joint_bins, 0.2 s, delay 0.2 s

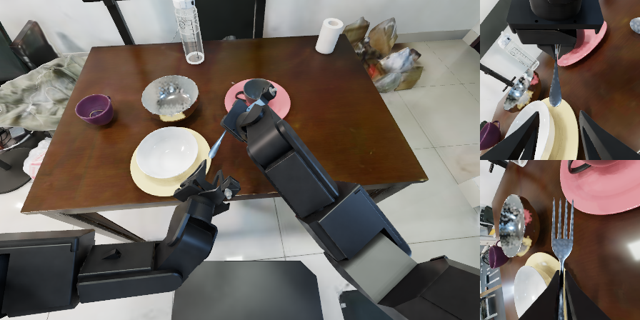R joints -23 -2 39 -97 -58 -61 37, 577 48 113, 60 44 -67, -24 -70 -67, 5. L joints 21 -34 -90 107 -31 57 -58, 445 93 109, 96 -14 -23, -25 -71 -66, 43. Torso joints 60. Base. Camera 218 26 548, 50 0 -87, 0 -100 0

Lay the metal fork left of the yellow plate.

128 128 128 128 128 128 128 0 132 130 128 124 138 128 135 112 128 128 128 128
